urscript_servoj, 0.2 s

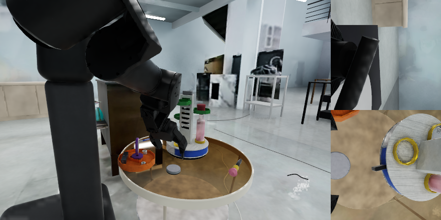R joints 5 -50 40 -118 -43 43 -15, 293 -171 89, 42 29 -86, 58 -81 1, 86. L joints 15 38 56 -83 43 20 31, 216 932 428, 23 96 -17, 97 -23 0, 48. Camera -2 -698 377, 44 87 -21, 89 -45 1
servoj([0.0891, -0.8768, 0.6935, -2.0546, -0.7521, 0.7568, -0.2611]) # right
rq_move(23) # right
servoj([0.2699, 0.6718, 0.9760, -1.4543, 0.7579, 0.3460, 0.5413]) # left
rq_move(126) # left

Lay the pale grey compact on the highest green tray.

servoj([0.0507, -0.8586, 0.7058, -2.0265, -0.7553, 0.8079, -0.2462]) # right
rq_move(21) # right
rq_move(168) # left
